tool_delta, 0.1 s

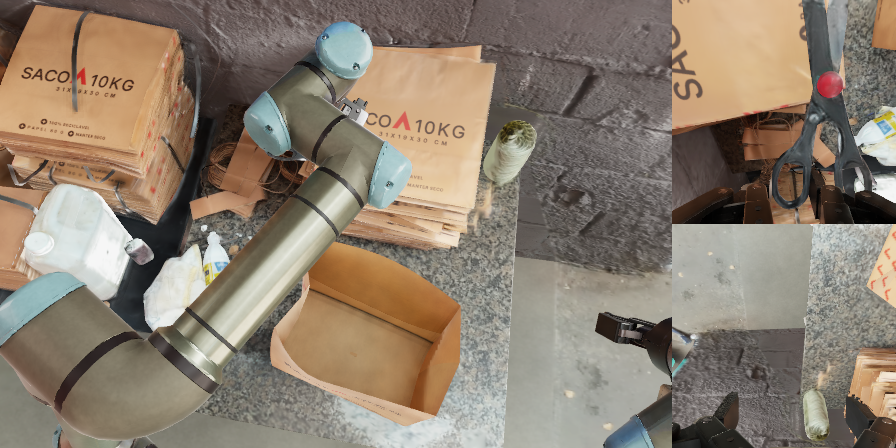R 436 831 204, 8 89 45, -98 -1 19, 87. L -74 901 579, -28 94 20, -43 6 -90, 32. Camera 1254, 0 92 40, 100 0 0

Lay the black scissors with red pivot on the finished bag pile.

L553442489500500500468
